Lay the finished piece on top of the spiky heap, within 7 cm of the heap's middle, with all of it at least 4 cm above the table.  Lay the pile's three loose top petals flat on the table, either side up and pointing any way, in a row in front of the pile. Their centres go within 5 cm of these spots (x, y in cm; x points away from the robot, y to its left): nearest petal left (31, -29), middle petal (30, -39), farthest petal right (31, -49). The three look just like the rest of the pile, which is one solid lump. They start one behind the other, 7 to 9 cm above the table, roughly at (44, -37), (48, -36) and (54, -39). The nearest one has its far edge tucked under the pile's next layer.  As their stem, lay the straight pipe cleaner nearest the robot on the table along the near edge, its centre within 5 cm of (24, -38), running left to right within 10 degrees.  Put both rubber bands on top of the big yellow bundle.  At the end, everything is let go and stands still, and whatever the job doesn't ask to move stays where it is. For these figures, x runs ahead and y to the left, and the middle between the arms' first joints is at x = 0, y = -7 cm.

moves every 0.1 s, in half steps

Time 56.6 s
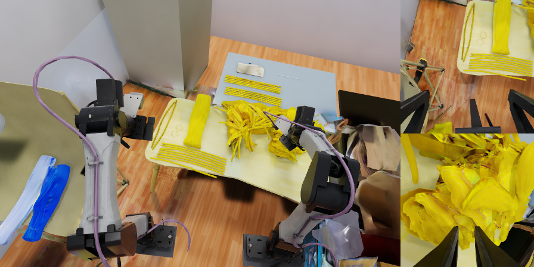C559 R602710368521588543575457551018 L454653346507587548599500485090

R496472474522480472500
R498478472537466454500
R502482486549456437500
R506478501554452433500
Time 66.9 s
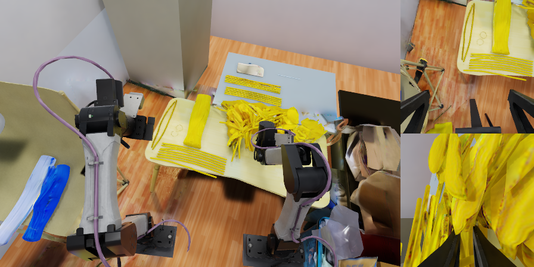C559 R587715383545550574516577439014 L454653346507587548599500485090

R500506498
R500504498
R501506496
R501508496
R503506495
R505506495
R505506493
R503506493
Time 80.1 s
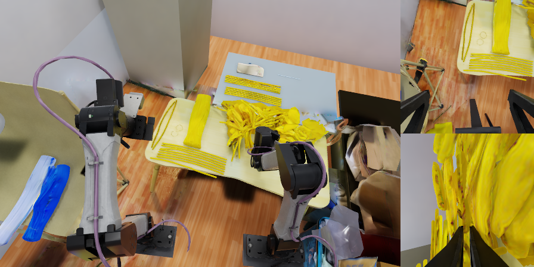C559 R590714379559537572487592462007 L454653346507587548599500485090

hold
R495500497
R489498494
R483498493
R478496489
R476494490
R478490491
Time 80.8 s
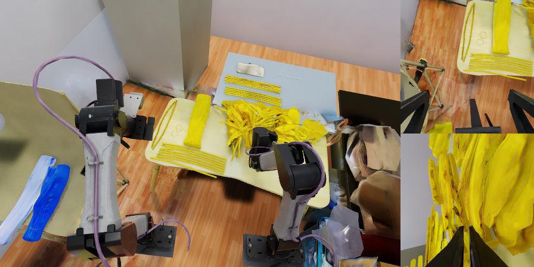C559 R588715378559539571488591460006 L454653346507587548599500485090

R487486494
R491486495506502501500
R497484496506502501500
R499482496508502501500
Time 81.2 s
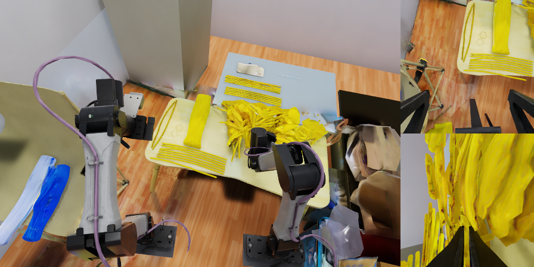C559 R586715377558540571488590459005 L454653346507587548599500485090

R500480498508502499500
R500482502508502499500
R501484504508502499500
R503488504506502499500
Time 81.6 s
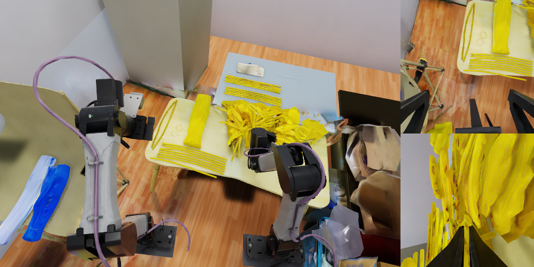C559 R586714377558539571488591461005 L454653346507587548599500485090

R503492504
R500494502
hold
hold
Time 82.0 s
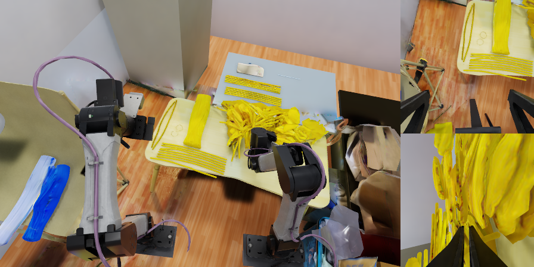C559 R586713377559538572488592462005 L454653346507587548599500485090

hold
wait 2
R507500503500500500514
R513500506500500500506
R516502512
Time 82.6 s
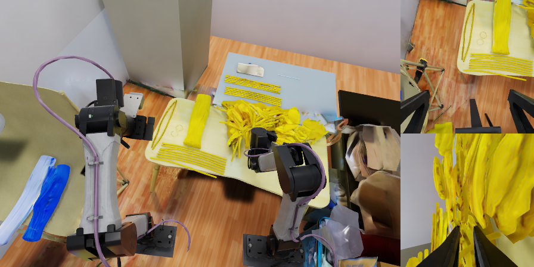C559 R586713377559537572488592462015 L454653346507587548599500485090

R515506516500500500495
R515508518
R511510518
R508516515
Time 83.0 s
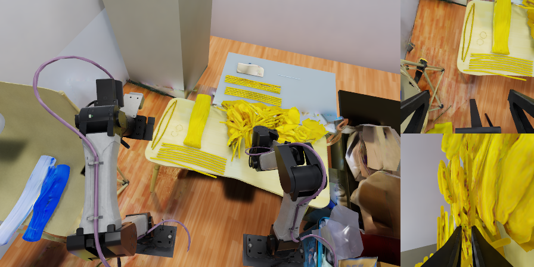C559 R588711378560536572487593465011 L454653346507587548599500485090

R506522511494496501500
R506522509494496501500
R506522509494496501500
R506522509494496501500
R506522509494496501500
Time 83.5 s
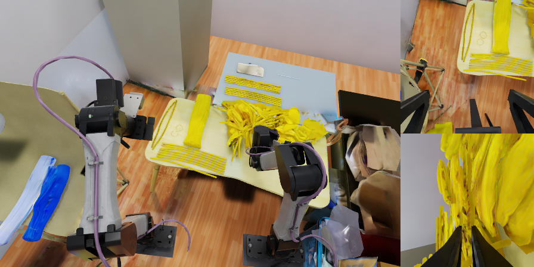C559 R589712379559536572487592464011 L454653346507587548599500485090

R503518508
R499514504
R496508503
R496504501
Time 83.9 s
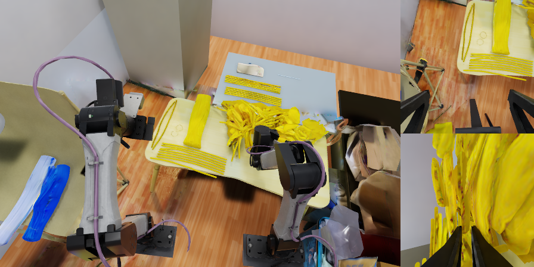C559 R589714380558538572487592462011 L454653346507587548599500485090

hold
hold
hold
R500500500500502500495
R500500500500502500495
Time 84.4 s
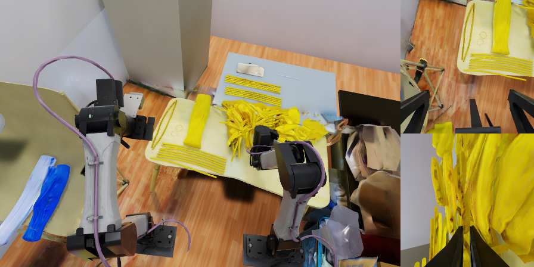C559 R589714380558538572487592462007 L454653346507587548599500485090

R502502498500502500495
R501502496500502500495
R503504495500502500495
R503502495500502500507
R501502496
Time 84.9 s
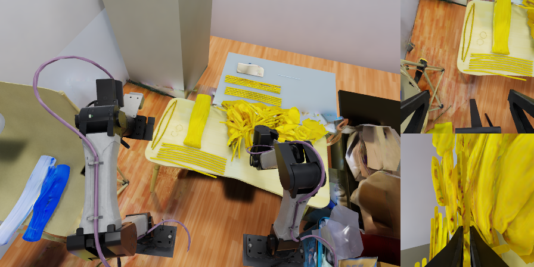C559 R589714380558538572487592462007 L454653346507587548599500485090

hold
R501502496
R503502495
R504502497
R502502498
hold
R495500495
R489498492
R484496488
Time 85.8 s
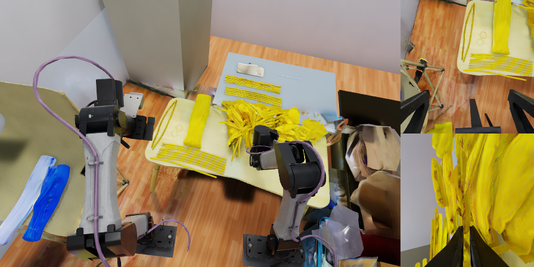C559 R589714380559537572487592463007 L454653346507587548599500485090

R480496487
R480496487
R480496489
R482496491
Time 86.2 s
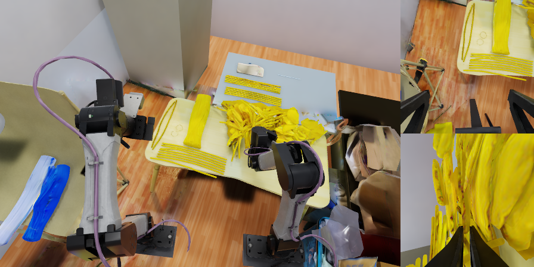C559 R588714378560536571487592464007 L454653346507587548599500485090

R485496492
R487496494
R487496494
R489496496
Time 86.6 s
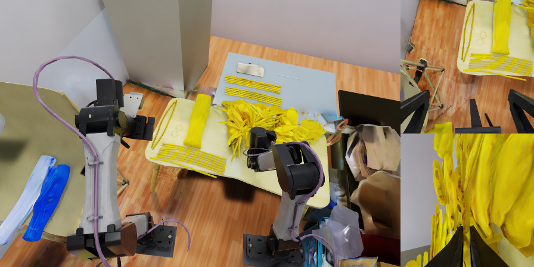C559 R587713378560537571487592463007 L454653346507587548599500485090

R492496499
R496498501
hold
hold
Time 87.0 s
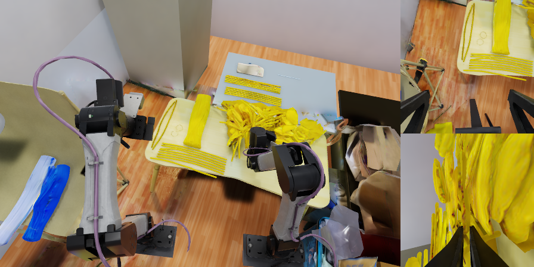C559 R586713377560537571487592462007 L454653346507587548599500485090

hold
R499498504
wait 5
R494496499508494497500
R489496498515490495500
R487494494521488493500
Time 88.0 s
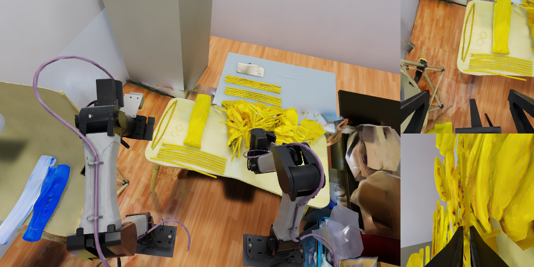C559 R585713377557535574489593465007 L454653346507587548599500485090

R485496496523488492500
R488498500519492491500
R492496501517494493500
R494496503513496494500
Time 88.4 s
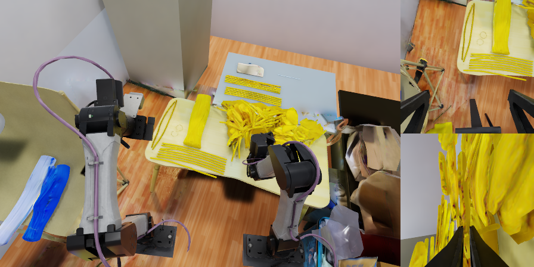C559 R584712376555529579492595471007 L454653346507587548599500485090

R498498502509498494500
R502500502505500495500
hold
hold
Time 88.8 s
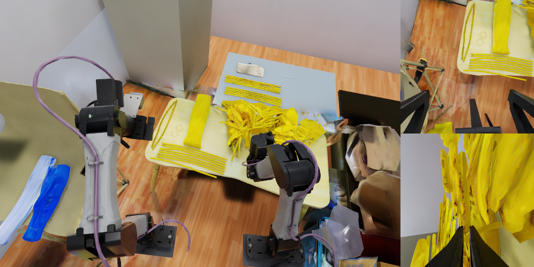C559 R583712376554526580493596473007 L454653346507587548599500485090

hold
hold
hold
hold
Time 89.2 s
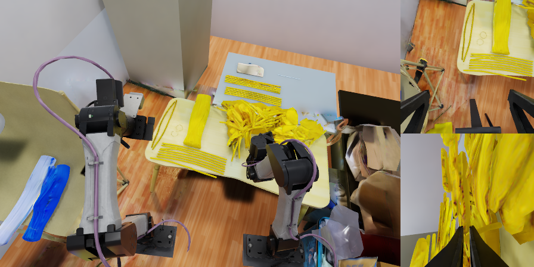C559 R583712377554525581494596474007 L454653346507587548599500485090

hold
hold
R495500493502496500500
R488500488502488500500
R482500487502482500500
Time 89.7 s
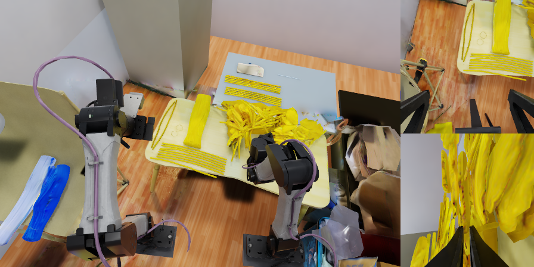C559 R583712375552524582496597475007 L454653346507587548599500485090

R476498490502476500500
R477498494502478502500
R479498497502480502500
R484498501502486502500
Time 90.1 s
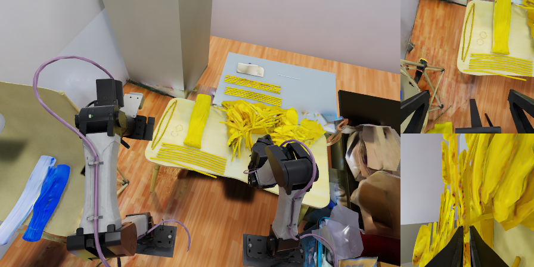C559 R580712373545523586498597476007 L454653346507587548599500485090

R488498504500490502500
R492498503500494502500
R494500503
R496500503
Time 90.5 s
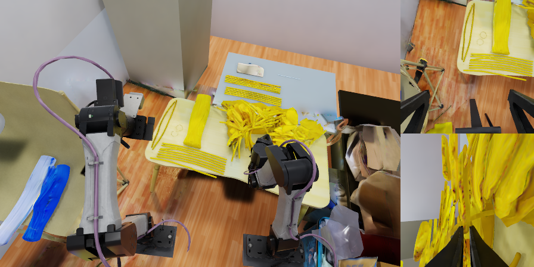C559 R579712373543522588498597476007 L454653346507587548599500485090

hold
hold
hold
hold
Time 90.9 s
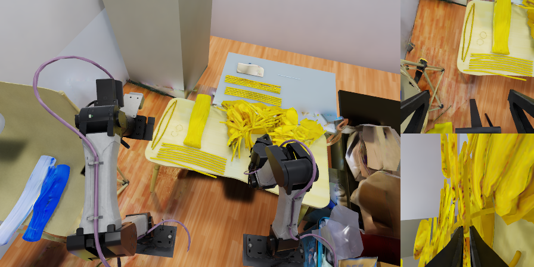C559 R578712373542523588498597476007 L454653346507587548599500485090

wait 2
R493500493500492500500
R486498488500484500500
R479496483500476500500
R475496482498472500500
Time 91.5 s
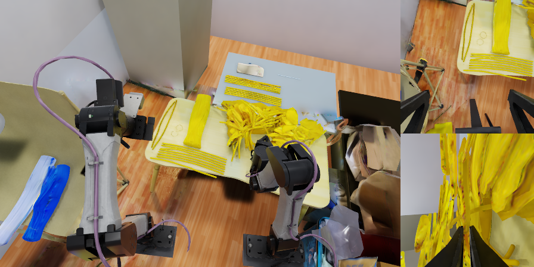C559 R577712371536523590500597475007 L454653346507587548599500485090

R473496484498472500500
R472496488500472500500
R472496492500476500500
R475496496500480500500
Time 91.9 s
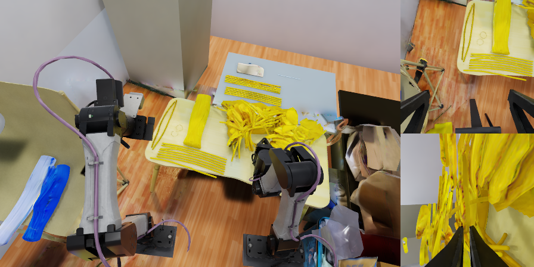C559 R575713369526524593502597474007 L454653346507587548599500485090

R480496499500486500500
R486496500502490500500
R490494502502494500500
R492494501
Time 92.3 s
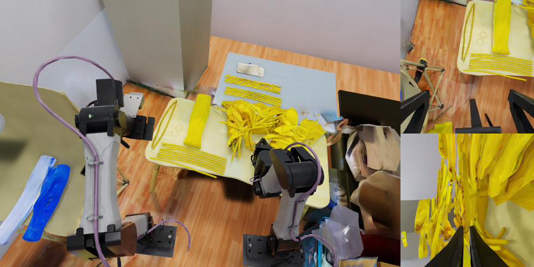C559 R573713369523525594503596474007 L454653346507587548599500485090

R494494501
R496494501
R498494500
R500494500
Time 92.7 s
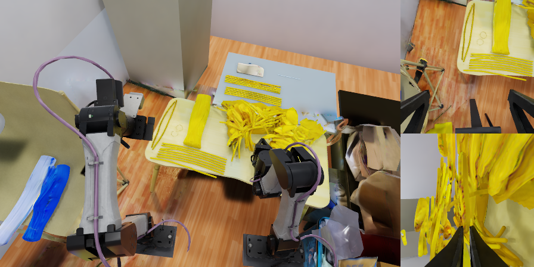C559 R573713369522525594504596474007 L454653346507587548599500485090

R502494502
R500494502
R500494502
R500494502
